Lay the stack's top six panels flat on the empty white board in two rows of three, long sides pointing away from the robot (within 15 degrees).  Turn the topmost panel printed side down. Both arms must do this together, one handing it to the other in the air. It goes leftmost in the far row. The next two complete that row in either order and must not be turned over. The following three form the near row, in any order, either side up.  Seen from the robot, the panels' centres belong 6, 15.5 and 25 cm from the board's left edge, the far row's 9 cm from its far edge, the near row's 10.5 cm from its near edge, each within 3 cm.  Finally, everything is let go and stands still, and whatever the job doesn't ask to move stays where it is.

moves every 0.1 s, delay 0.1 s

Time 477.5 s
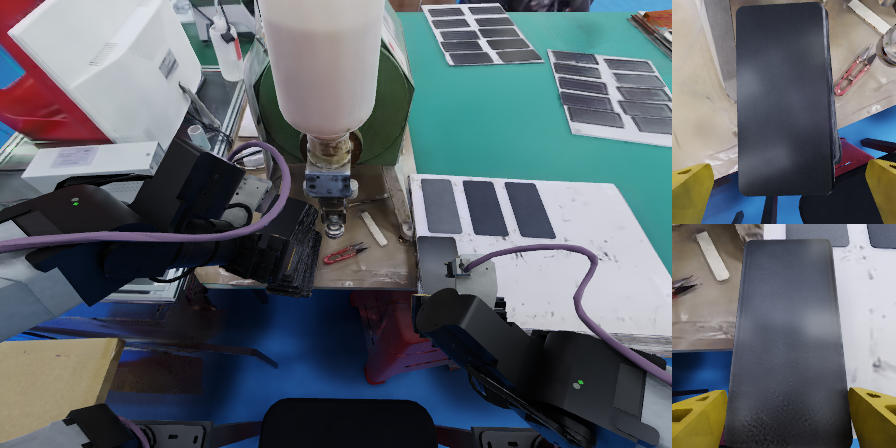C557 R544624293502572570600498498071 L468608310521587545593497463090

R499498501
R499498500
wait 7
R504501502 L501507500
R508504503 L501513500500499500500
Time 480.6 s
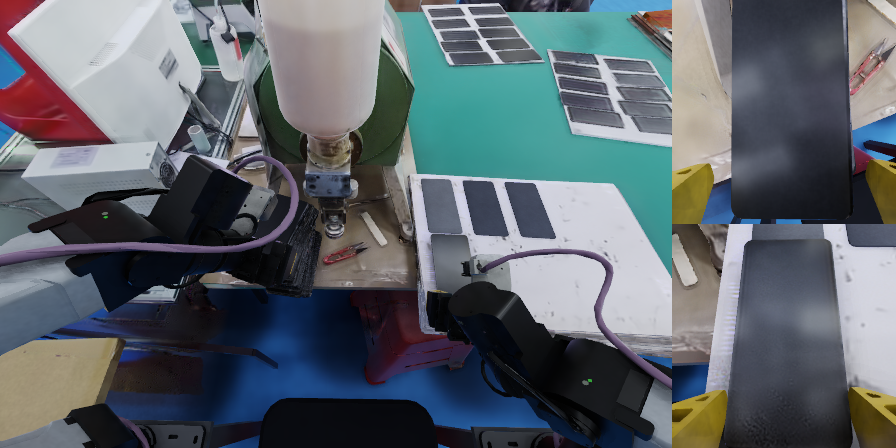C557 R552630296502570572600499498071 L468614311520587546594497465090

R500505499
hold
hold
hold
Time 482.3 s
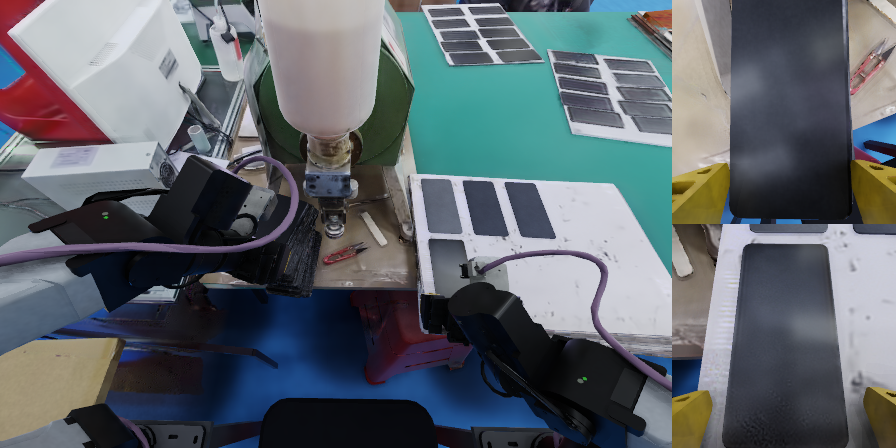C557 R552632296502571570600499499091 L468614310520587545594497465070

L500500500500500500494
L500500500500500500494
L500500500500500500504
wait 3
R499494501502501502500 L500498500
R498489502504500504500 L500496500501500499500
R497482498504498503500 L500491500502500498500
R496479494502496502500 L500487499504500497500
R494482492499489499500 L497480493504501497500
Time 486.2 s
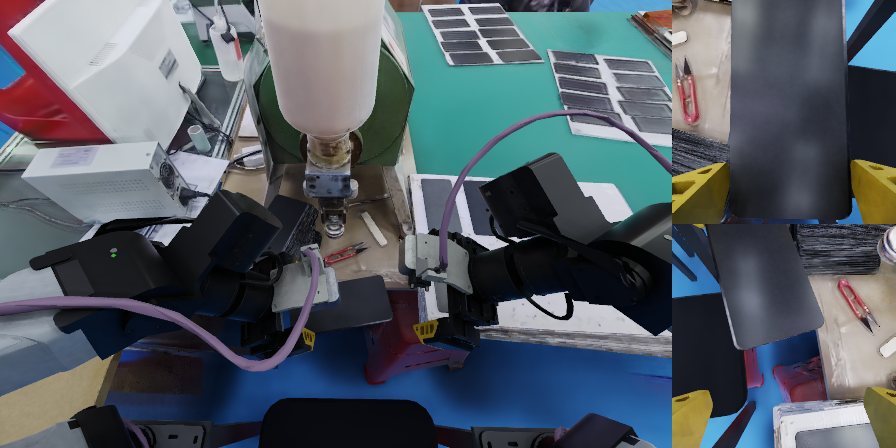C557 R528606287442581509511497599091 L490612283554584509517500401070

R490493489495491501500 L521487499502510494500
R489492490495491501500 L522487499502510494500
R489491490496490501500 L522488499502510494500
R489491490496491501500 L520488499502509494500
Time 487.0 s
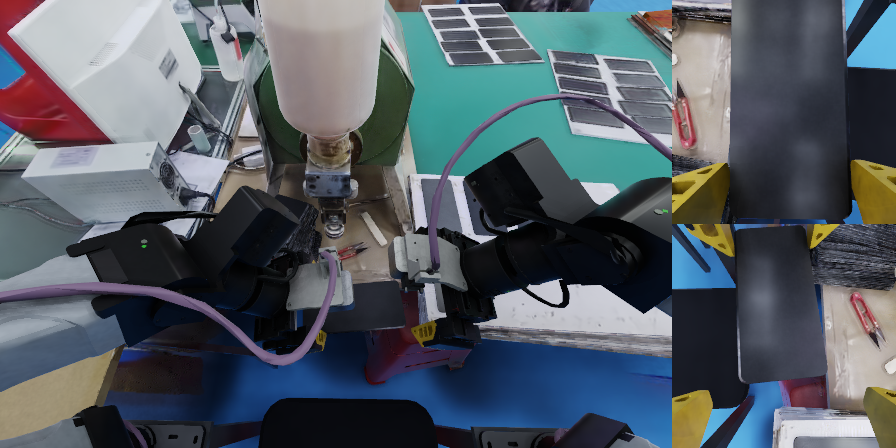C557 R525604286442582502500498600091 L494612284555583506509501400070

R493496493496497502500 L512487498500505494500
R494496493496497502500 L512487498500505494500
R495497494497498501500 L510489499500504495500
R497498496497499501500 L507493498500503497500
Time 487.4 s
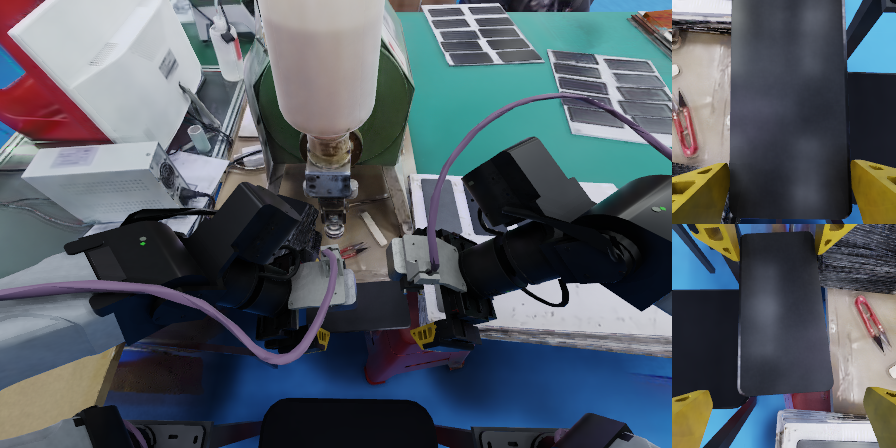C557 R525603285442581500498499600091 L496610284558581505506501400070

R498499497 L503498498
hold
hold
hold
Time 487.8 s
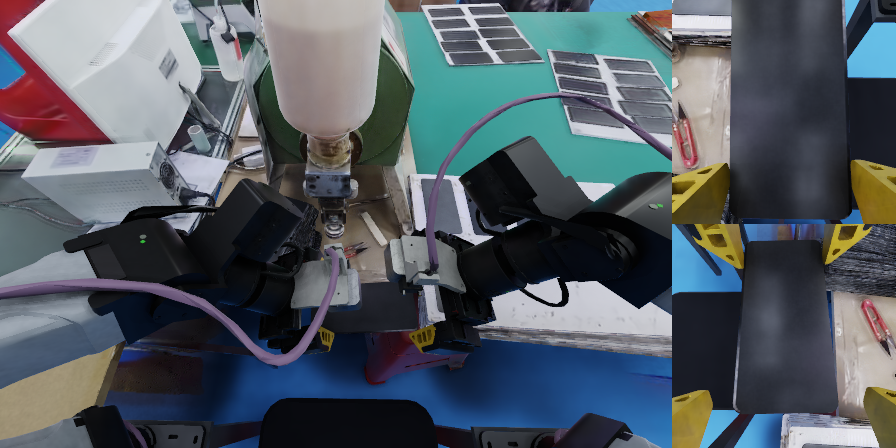C557 R524603284441581497497501600091 L497609283560580503504501400070

hold
R498504501
R496508501
R494511501
R495513501
R496515500
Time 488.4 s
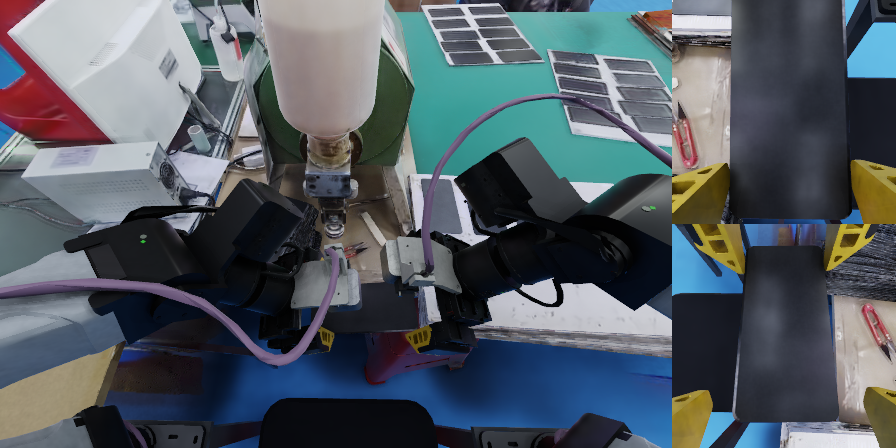C557 R522603283440580497496501600091 L497609283560580503504501400070

R498513501
R498513501
R498514502
R499513501
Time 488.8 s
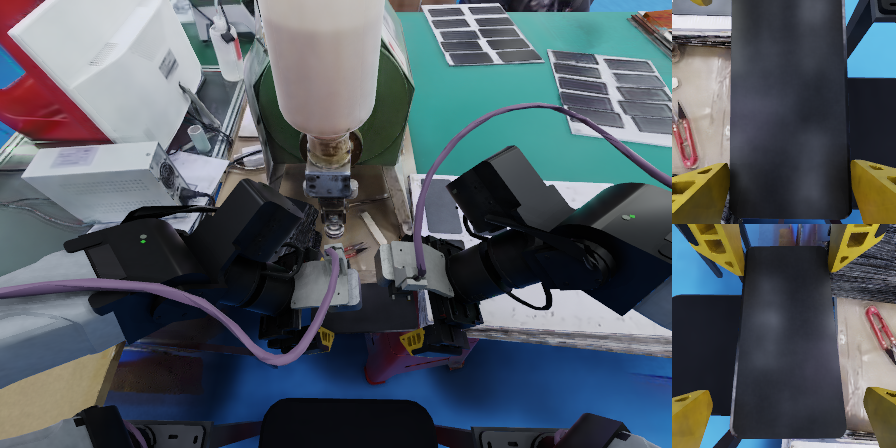C557 R521605283440580497496501600091 L497609283560580503504501400070

R500511502
R502509502
R502508502
R503509501
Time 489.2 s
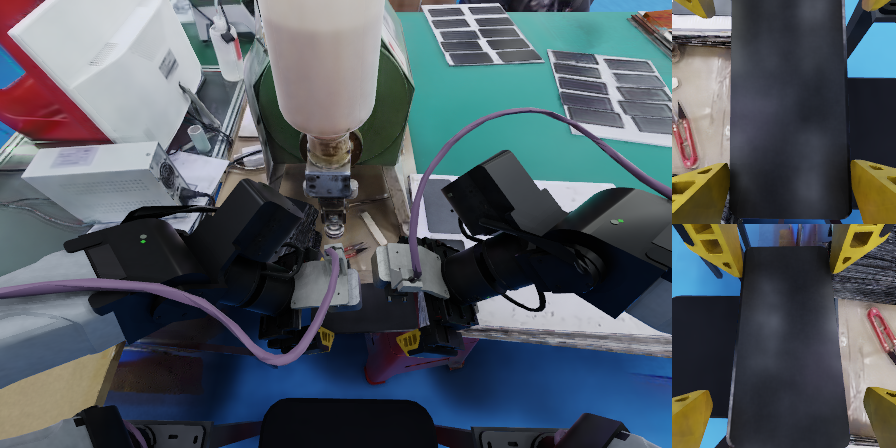C557 R520606283440580497496501600091 L497609283560580503504501400070

R503509501
R503507501
R502504502
R501502502
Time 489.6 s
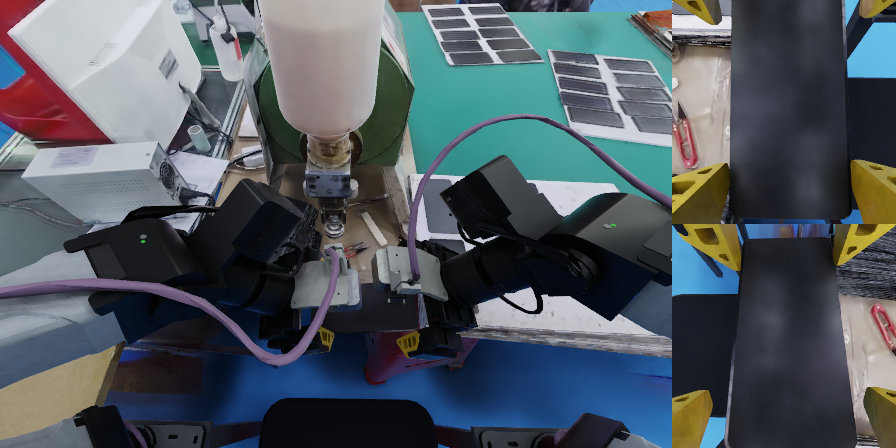C557 R521608283440580497497502600091 L497609283560580503504501400070

R501502501
hold
hold
hold
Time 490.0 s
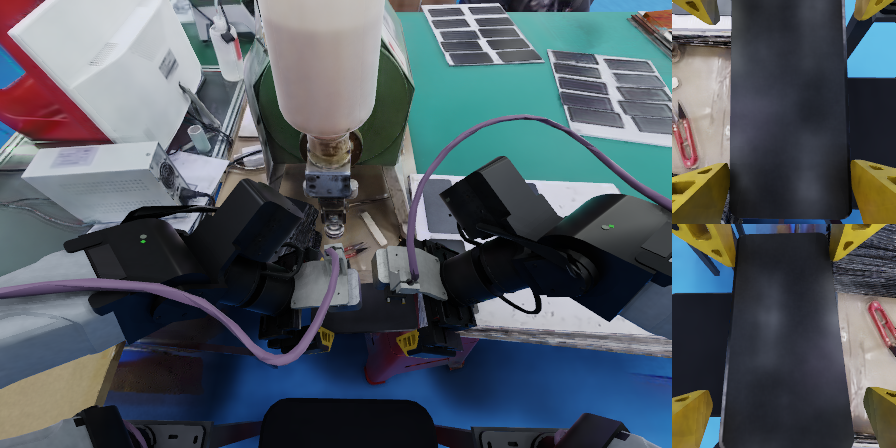C557 R521608283441581498498501600091 L497609283560580503504501400070

hold
R500500499500499500473
R500500500500499500473
R500500500500499500486
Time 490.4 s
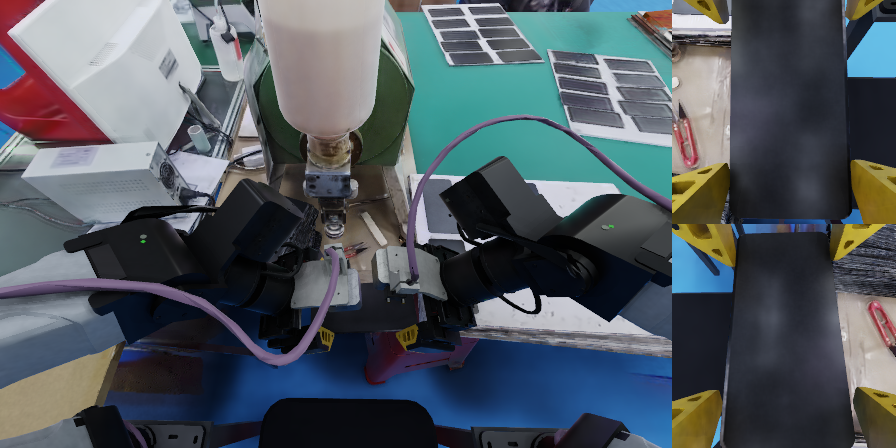C557 R521608283441581498498501600075 L497609283560580503504501400070

R500500500500499500494
R500500500500500500494
R500500500500500500493
hold
R500499500500500500504
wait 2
R500499500500500500490 L500500500500500500521
R500499500500500500504 L500500500500500500521
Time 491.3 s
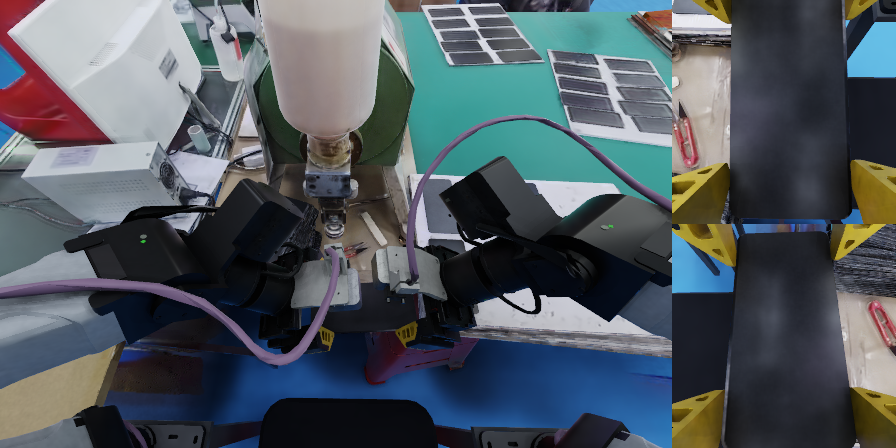C557 R521608283441581498498501600071 L497609283560580503504501400074

L500500500500500500514
hold
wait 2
R506498501 L496498500
R513497501 L491496500
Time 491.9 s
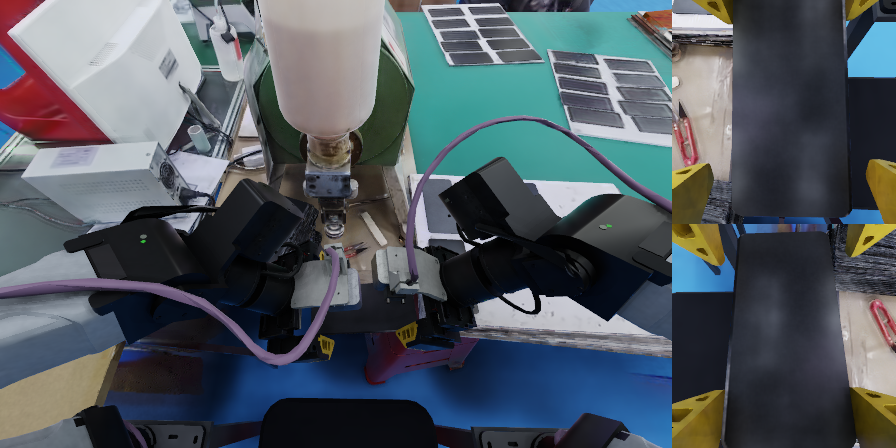C557 R521609283441581497498502600071 L497609283560580503504501400091

R520497502501505501500 L484494500500498500500
R525497503502511502500 L479492502500495500500
R523498501502517502500 L477491504500491500500
R519501502502521502500 L476495505498487501500
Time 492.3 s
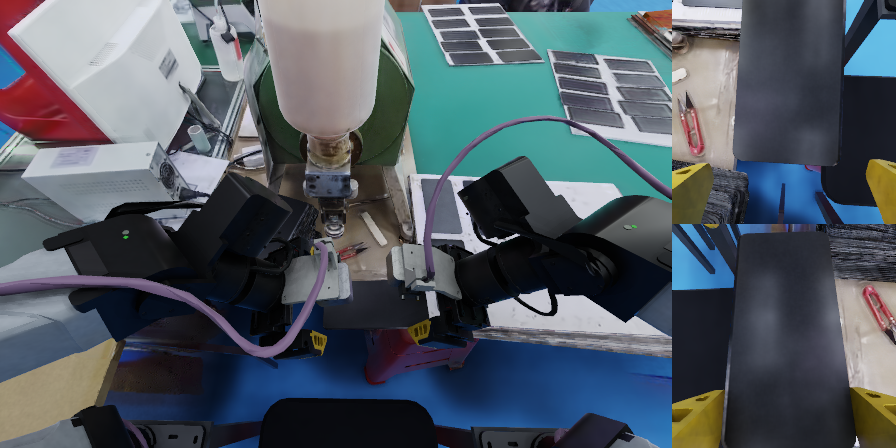C557 R526609284442581501503501600071 L494607285560580506508502400091

R514503507501525502500 L475502507497484502500
R512505511502528502500 L475506508496482503500
R511504514502530502500 L475507508495481503500
R511503515503530502500 L477506509496480502500
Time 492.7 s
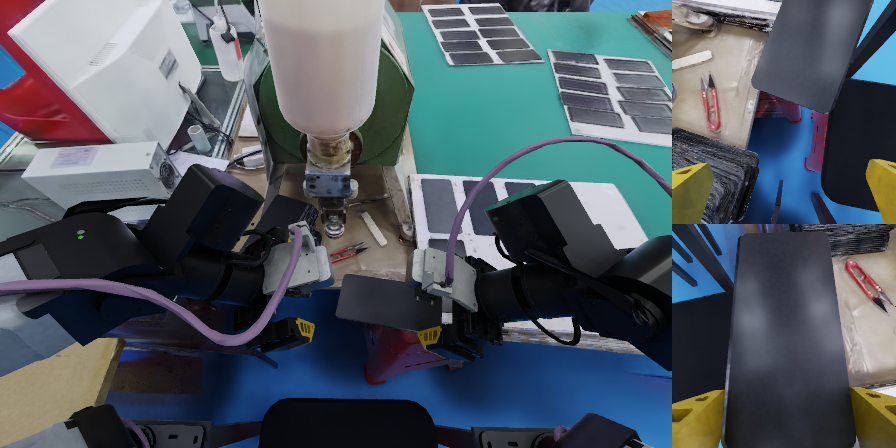C557 R531610283443581514524501597071 L488605288558580513521501402091

R511502515504530502500 L477506510496479502500
R512503514504530503500 L478506510496479502500
R514503514504531503500 L479505511497479502500
R516503515504531503500 L478506511497479502500
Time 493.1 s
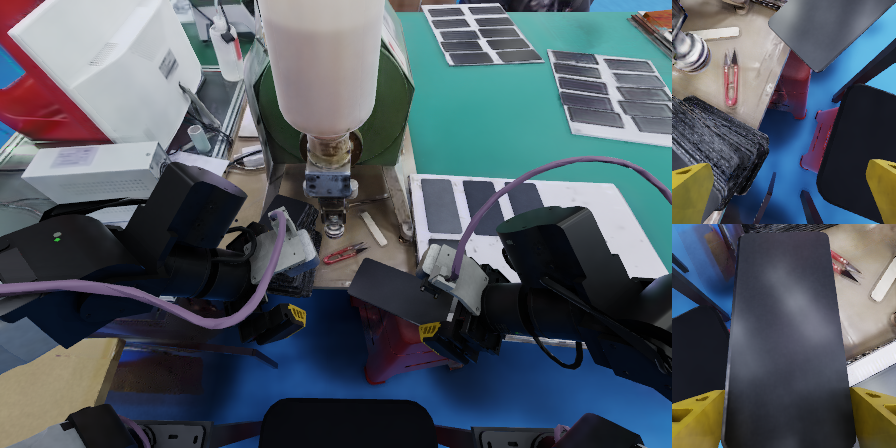C557 R534613285449581529549499587071 L483605291554581521539498408091

R518502515505531503500 L478506511497478503500
R520503515505531503500 L478506512497478503500
R522503515505531503500 L478506511497478502500
R524503515505531503500 L478505512497478502500
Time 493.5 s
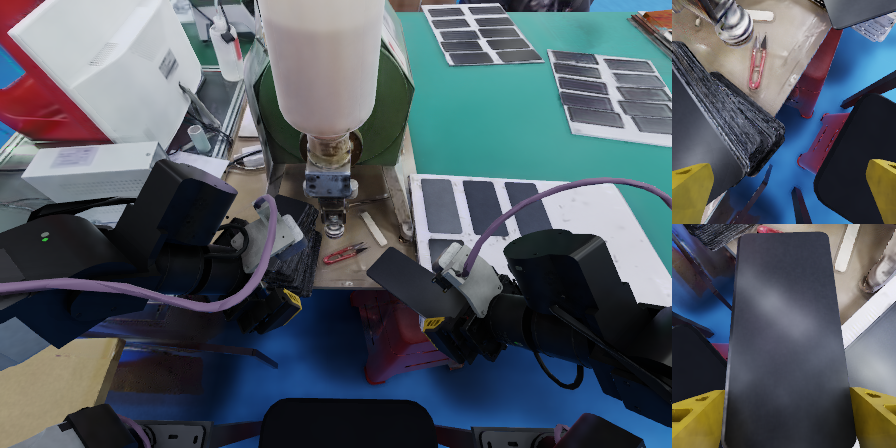C557 R539615286459581542570498571071 L479606295548583529556497417091

R527504515506531503500 L478505512497478502500
R528504514506531503500 L478505512497478502500
R531504514506530503500 L479505512497478502500
R533504515507531503500 L480504513497478502500
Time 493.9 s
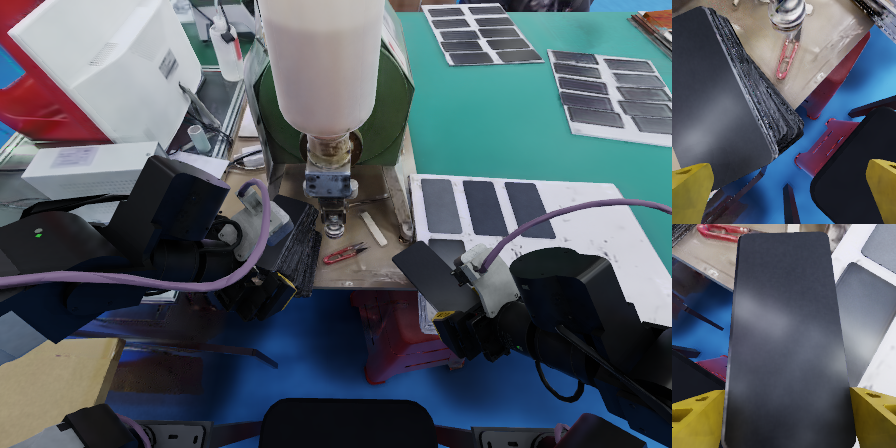C557 R546618288471580553586497551071 L474606299541584536571496430091

R535505514507531503500 L482504515498478502500
R535504514507530503500 L483503516498479502500
R526500513507524502500 L487501513499484502500
R523499512507521502500 L491499514500485501500
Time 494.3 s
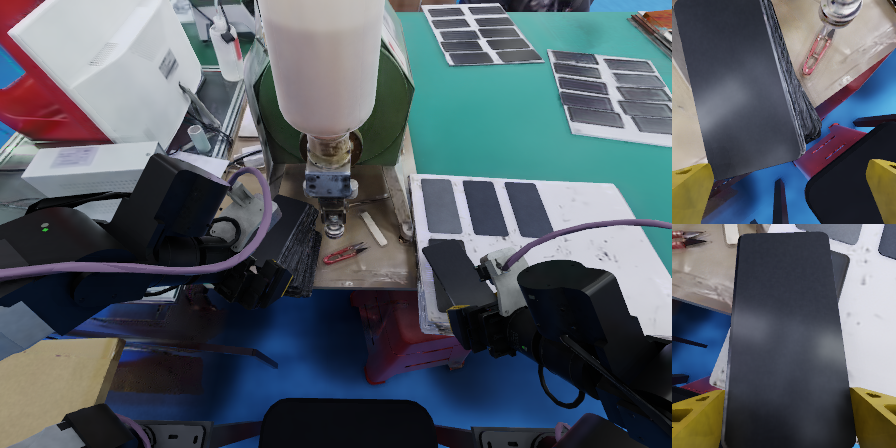C557 R555622289485579559596497528071 L470608303533586540583494444091

R521499511507519502500 L493499513500487501500
R521500510506518502500 L494500513500488501500
R519499510506516502500 L495500512500489501500
R515497510506513501500 L495499510501491501500
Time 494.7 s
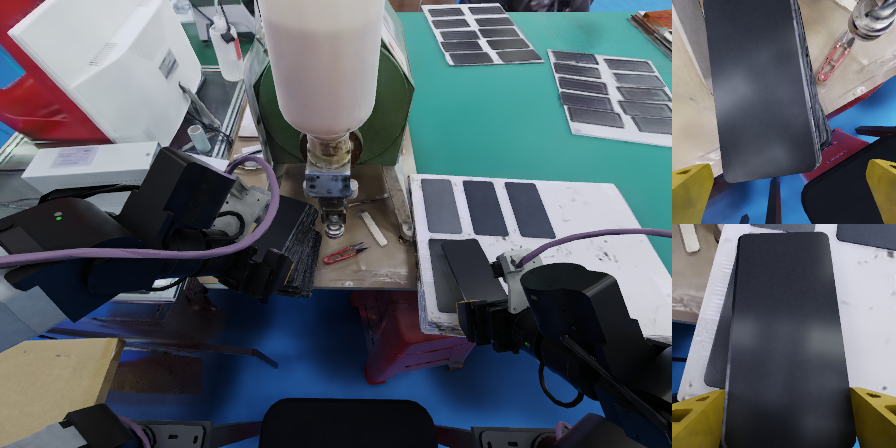C557 R560623291494579562599497513071 L469608306528587542588494453091

R513498509506512501500 L496498510501492501500
R513498509506512501500 L496498510501492501500
R515499509506512501500 L497498511501492501500
R516499508506512501500 L497499510501492501500
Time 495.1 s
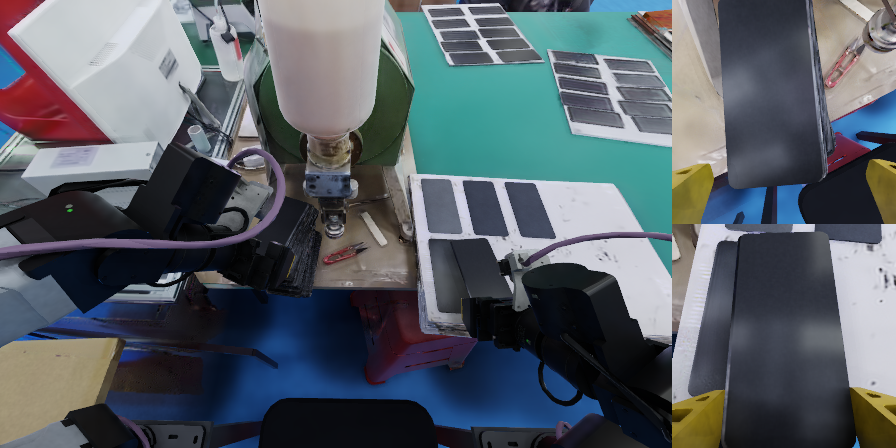C557 R563624291498578563600498506071 L469608308525587543591494458091

R513498508506510501500 L497499508501493501500
R509496508506508501500 L497499506501495501500
R507495508506507501500 L497498505501496501500
R506495507505506500500 L497498504501497501500
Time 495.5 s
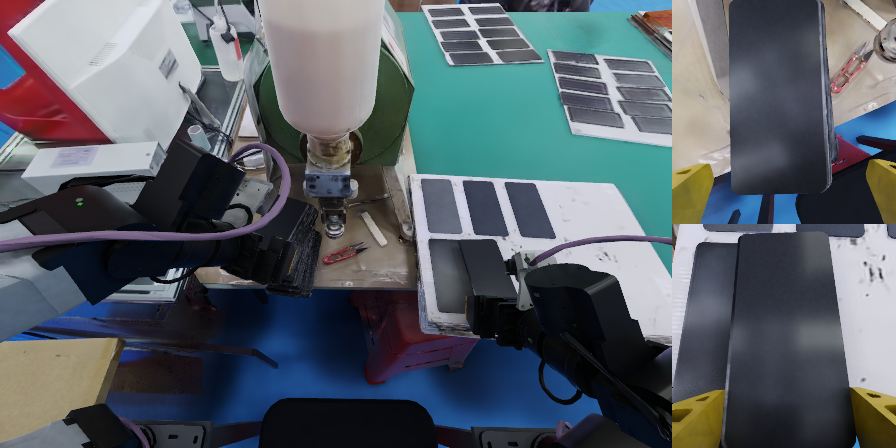C557 R565624292501578563600498500071 L469609309523587543593494463091

R506495507505505500500 L497498504501497501500
R506495507505505500500 L497499503
R505496506505504500500 L497499502
R503497504503503500500 L498500501
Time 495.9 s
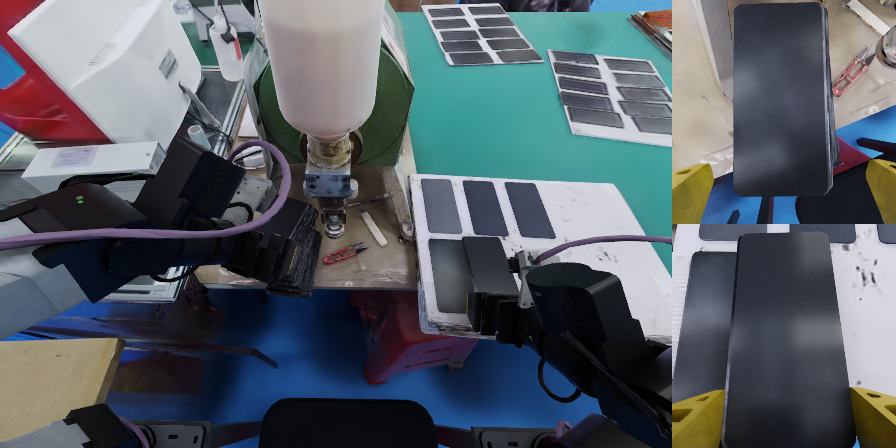C557 R566624293503576565600498497071 L469608310522587544593495464091

R502498502
hold
hold
hold
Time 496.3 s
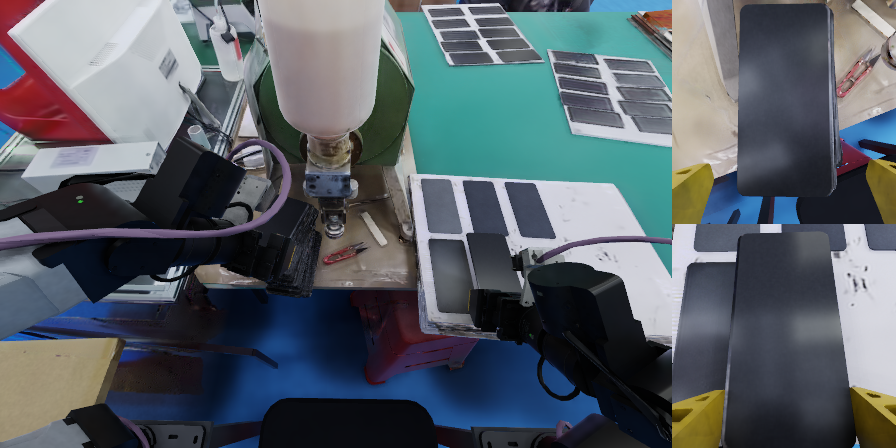C557 R567623294505575566600498495071 L468608310521587545594495465091

hold
R504503501 L500506501500502500500
R509505501 L499513503
R513509502 L499516503
R512511502499496500500 L500518502
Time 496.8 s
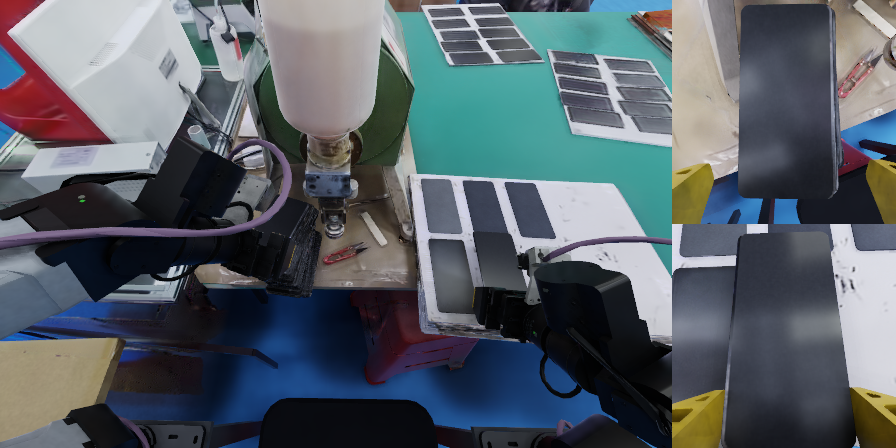C557 R570624294508574566600498491071 L468609311521587545594496465091

R505508501499494501500 L501515499
R502508502500493501500 L501511499
R499507502500492501500 L501509499
R501509502500493501500 L501510499
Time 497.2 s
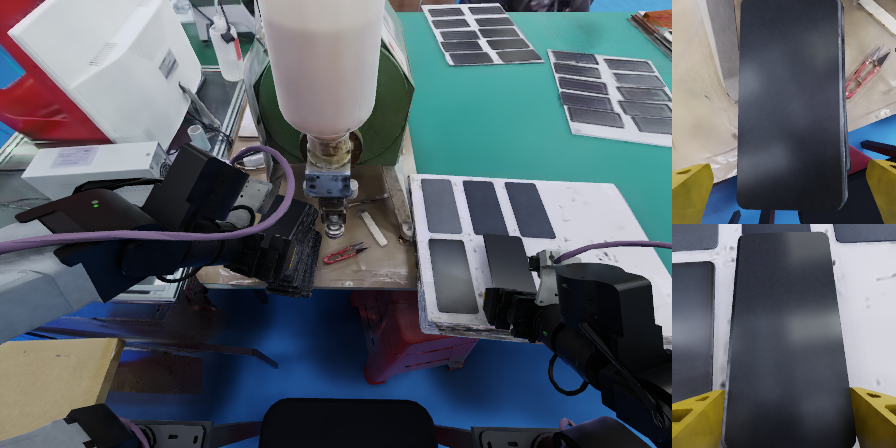C557 R575627294509575566599497489071 L468611311520587545594496466091

R499507502500493501500 L500510498
R496507502500494501500 L500510498
R493507502500494501500 L500510498
R493509502500494502500 L500510498
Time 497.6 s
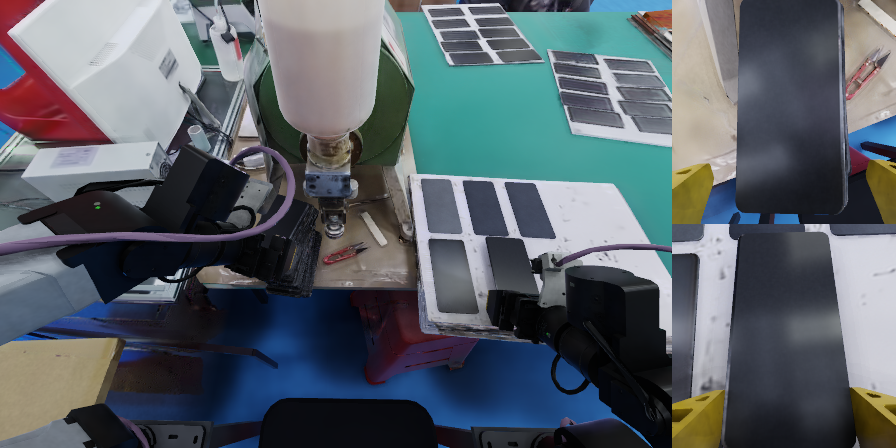C557 R577629295509575566599497490071 L468611312521587545594496466091

R494507501500495502500 L500511497
R494505501501495502500 L500510497
R494504502501495501500 L499508498
R494504501500496501500 L500505499
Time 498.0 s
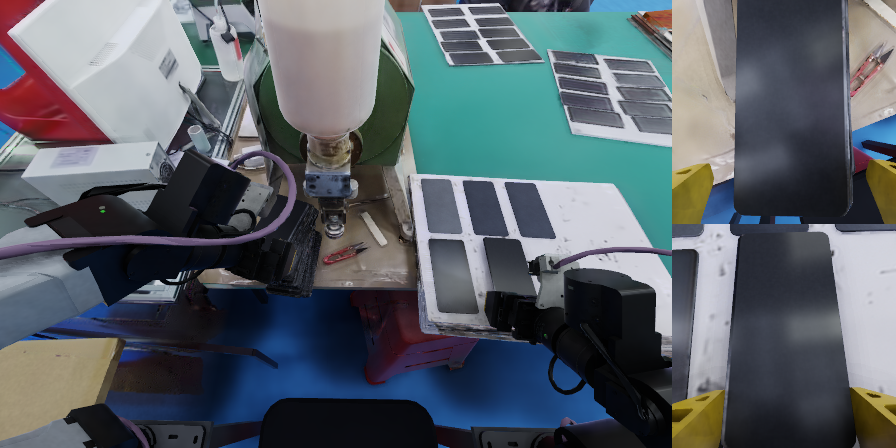C557 R577631295507574567600498491071 L468613311520587545594496465091

R494503501500496501500 L500505499
R494501501500496501500 L500504499
R494501500500496501500 L501502499
R494502500499496501500
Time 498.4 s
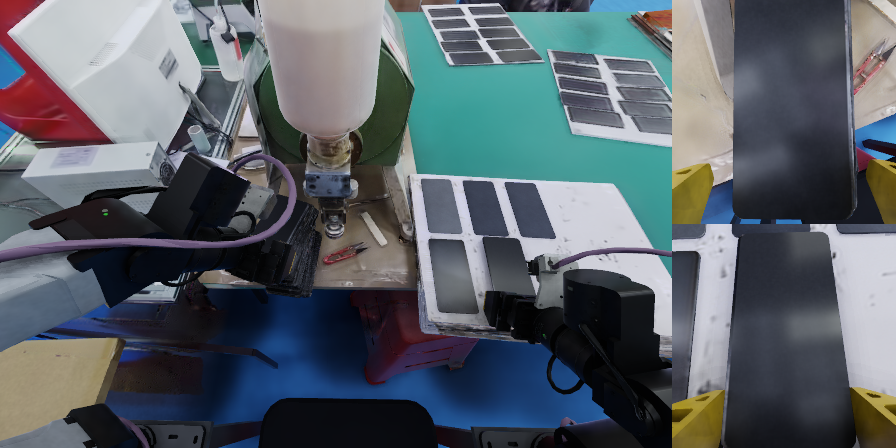C557 R576631295507574567600498492071 L468614311521587545593496464091

R494502499499496501500
R495502500499497501500
R497502499
R498502499
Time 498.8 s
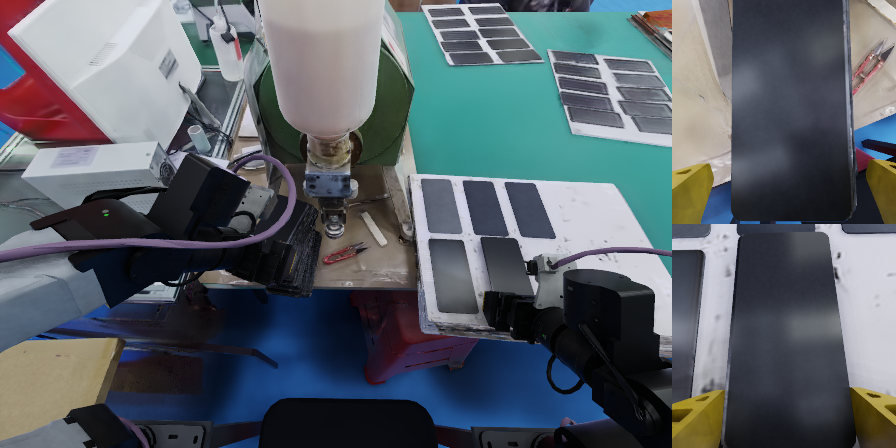C557 R576631295506574567600498493071 L468614311521587545593496464091

hold
hold
hold
hold
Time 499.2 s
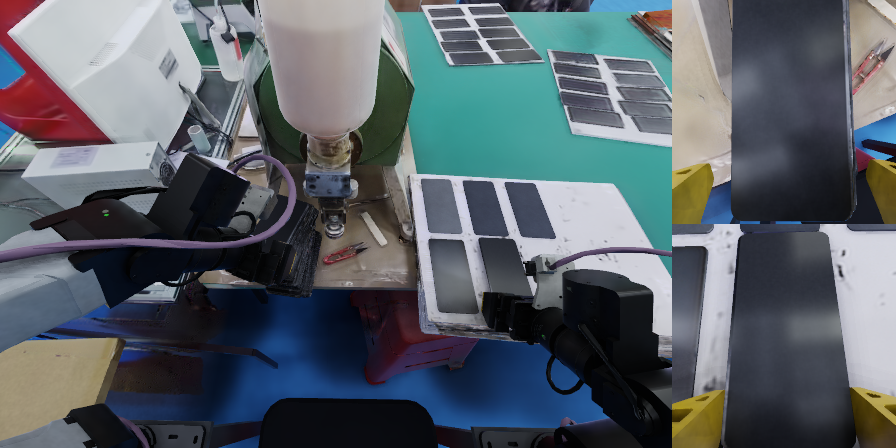C557 R575631295505574567600499494071 L468614311521587545593496464091

R500500500500500500521 L500500500500501500486
R500500500500500500521 L500500500500501500486
R500500500500500500513 L500500500500500500492
hold
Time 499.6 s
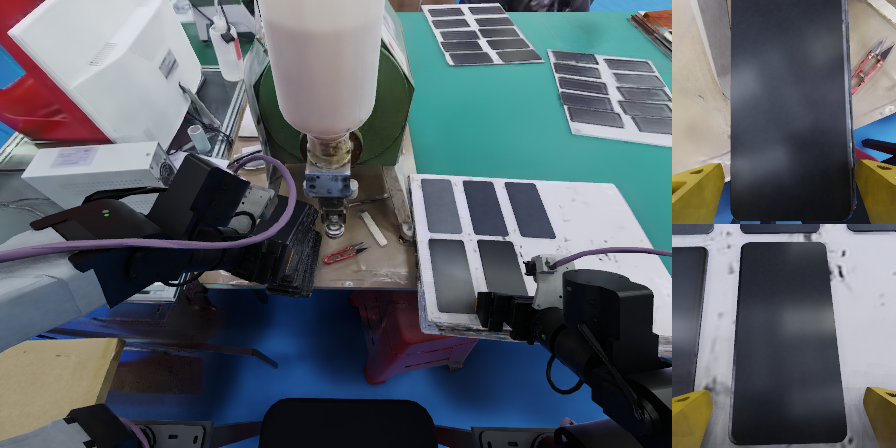C557 R575631295505574567600499494090 L468614311521587544593496464078

hold
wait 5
L500500500500500500487
L500500500500500500487
L500500500500500500493
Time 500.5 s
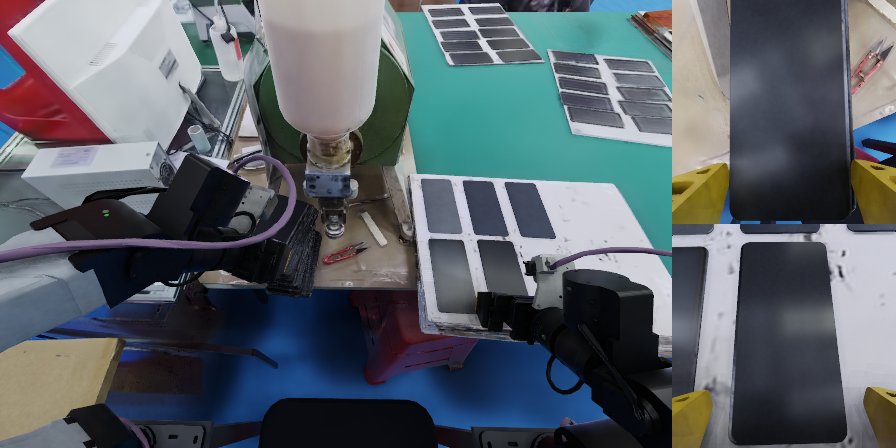C557 R575631295505574567600499494091 L468614311521587544593496464071

L500500500500500500494
L500500500500500500494
L500500500500500500494
L500500500500500500504
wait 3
R500495501503500500500 L500498500
R500489503506500501500 L499496500501500500500
R496482499505497501500 L499491500503500499500
R493476495503494500500 L499487500504500498500
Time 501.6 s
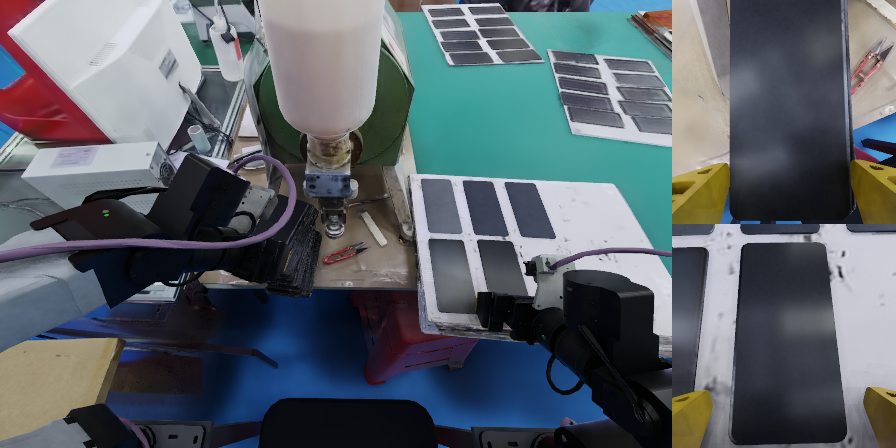C557 R575630295505573568600499494091 L468614311521587544593496464070

R485476492501487499500 L496479493504501497500
R477477493499480499500 L493473487503503498500
R472482493498475498500 L488474478502505499500
R470486492497473498500 L485479473501508500500
